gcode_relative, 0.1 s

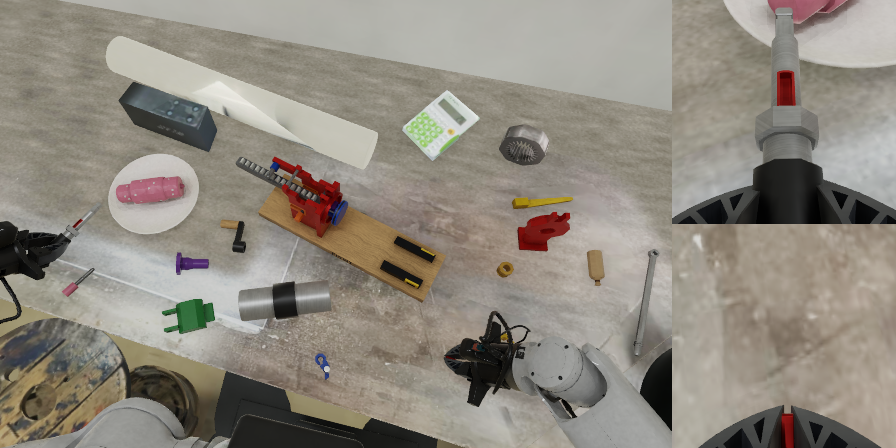R 262 -226 37, 8 51 -86, 99 -16 -1, 4. L 306 606 57, 64 -29 -71, -39 -92 3, 26. Camera 105 -29 965, 38 9 -92, 23 -97 0

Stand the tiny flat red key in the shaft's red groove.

T1 G91 G1 X13.2 Y9.0 Z15.9 A0.8 B-0.5 C0.5 S0.0
T2 G91 G1 X5.1 Y-20.4 Z9.5 A-0.7 B0.4 C-3.3 S0.0
